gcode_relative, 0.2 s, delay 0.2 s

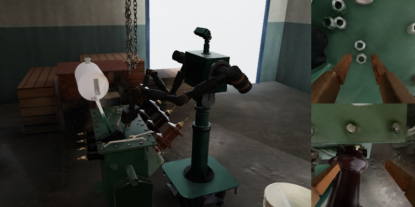R 359 -436 43, 28 -1 -96, -4 -100 0, 72. L 572 -45 26, 17 -23 -96, -82 -57 0, 28. Camera 986 1678 838, -32 -88 -34, -94 34 0

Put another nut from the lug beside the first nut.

T2 G91 G1 X0.3 Y0.0 Z0.1 A0.0 B-0.1 C0.0 S0.0
